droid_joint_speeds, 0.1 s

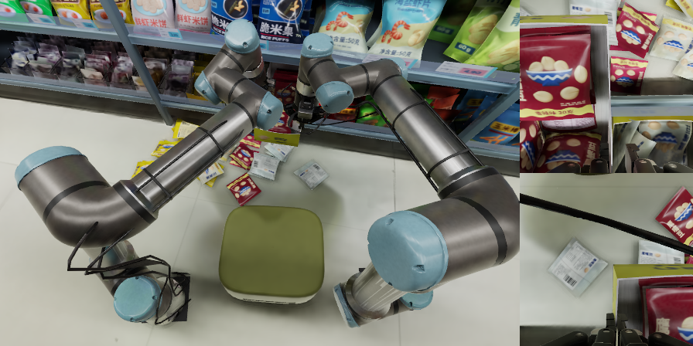R joints 103 -80 85 -95 -90 28, 522 -129 282, 1 1 -100, 26 97 1, 4. L joints 45 -73 74 -112 -79 -28, 623 18 350, 38 -11 -92, 27 96 0, 18. Camera -39 23 1003, 46 0 -89, -4 -100 -2

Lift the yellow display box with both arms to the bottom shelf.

[-0.02, 0.07, -0.09, 0.03, 0.00, -0.02, 0.96, 0.01, -0.03, 0.01, 0.02, 0.00, 0.01, 0.80]
